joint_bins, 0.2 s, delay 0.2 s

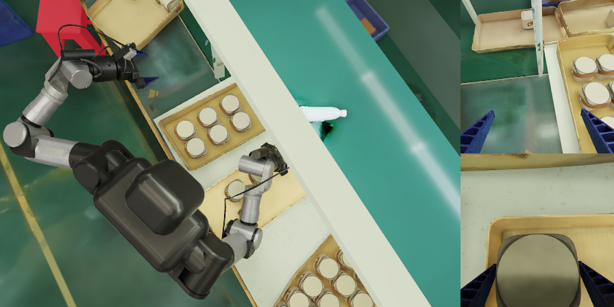R joints -31 -14 21 -99 2 87 -46, 480 -164 75, 57 -13 -81, -22 -98 -1, 93. L joints 45 66 59 -121 109 51 119, 343 429 338, 77 -29 -57, -36 -93 -2, 103. Camera 160 -156 1404, 13 12 -98, 68 -73 0

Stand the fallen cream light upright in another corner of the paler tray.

122 125 122 102 123 157 124 232 128 128 128 128 128 128 128 255
